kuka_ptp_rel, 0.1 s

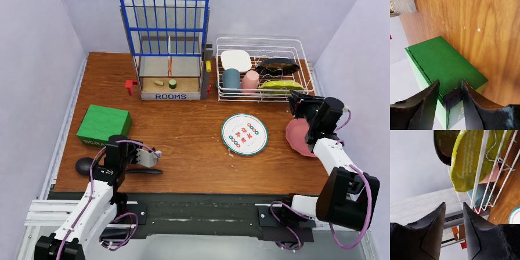R joints -14 74 37 19 -14 86, 404 -326 199, 96 1 -29, -29 0 -96, 24. L joints -11 38 12 -11 -2 87, 254 300 66, 79 -11 -61, -60 5 -80, 30. Camera -168 68 934, 49 -3 -87, 1 -100 5

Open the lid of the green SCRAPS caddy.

R: GRIP(23.8)
L: PTP_REL {A1 4.06, A2 -2.19, A3 1.63, A4 -0.61, A5 5.17, A6 -3.40}
L: GRIP(30.4)
